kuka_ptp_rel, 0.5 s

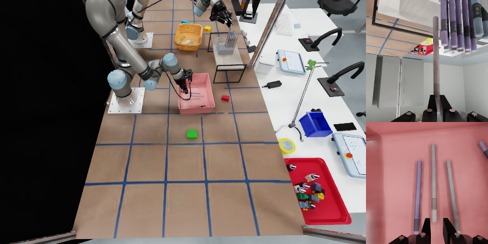R joints 76 -84 144 -171 -87 -10, 446 -327 53, 34 -2 -94, -5 -100 0, 17. L joints -93 -121 -86 -7 37 -151, 745 -9 364, 46 -82 -34, 87 49 0, 7. Camera 420 -1111 979, 0 49 -87, 100 -1 -1

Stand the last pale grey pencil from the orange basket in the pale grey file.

R: PTP_REL {A1 -0.04, A2 1.85, A3 -0.17, A4 -1.68, A5 0.01, A6 -0.04}
R: GRIP(17.3)
L: PTP_REL {A1 0.06, A2 -0.86, A3 -0.63, A4 1.45, A5 -0.05, A6 0.06}
L: GRIP(0.4)
